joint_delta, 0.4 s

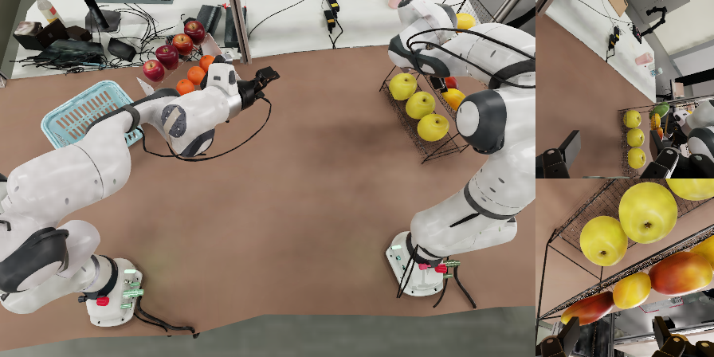R joints -2 12 0 -107 -37 98 -52, 530 -700 285, -27 -61 -75, 91 -42 2, 80. L joints -133 14 80 -123 2 186 -86, 438 -64 456, 63 -61 -48, 7 -57 82, 78. Camera -160 -21 1158, 40 -2 -92, -9 -100 -2

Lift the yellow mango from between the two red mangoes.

R478493482441474576510499 L500500500500500500500499
